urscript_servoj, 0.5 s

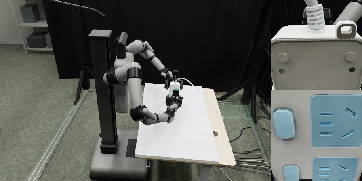R joints -27 52 -62 -103 42 -28 -43, 400 34 109, 1 100 1, 100 -1 -2, 69. L joints -31 67 -60 -111 52 -30 -52, 402 37 165, 0 -100 0, -100 0 0, 88. Torso joints 440. Base. Camera 222 -1312 1066, -6 82 -56, 100 7 0
servoj([-0.4664, 0.9037, -1.0826, -1.8051, 0.7274, -0.4821, -0.7526]) # right
rq_move(59) # right
servoj([-0.5388, 1.1652, -1.0460, -1.9315, 0.9082, -0.5313, -0.9050]) # left
rq_move(5) # left
set_torso([0.440])
set_base([0.000, 0.000, 0.0000])

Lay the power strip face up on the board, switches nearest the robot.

servoj([-0.5750, 0.9356, -1.1437, -1.8890, 0.6871, -0.2937, -0.6545]) # right
rq_move(113) # right
servoj([-0.5442, 1.3110, -1.0301, -1.9101, 0.9660, -0.5746, -1.0347]) # left
rq_move(1) # left
set_base([0.000, 0.000, -0.0003])
